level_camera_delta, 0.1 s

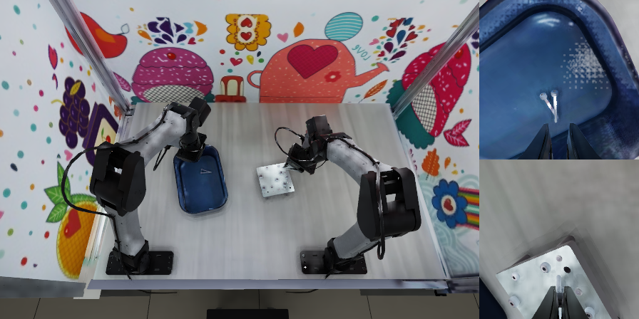R 177 829 405, -44 89 15, 82 47 -34, 6. L -144 814 424, 2 100 0, 32 -1 95, 14. Camera 901, 1 89 46, 100 -1 0

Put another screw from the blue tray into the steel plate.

R503501501500500500494 L498509499498500502501
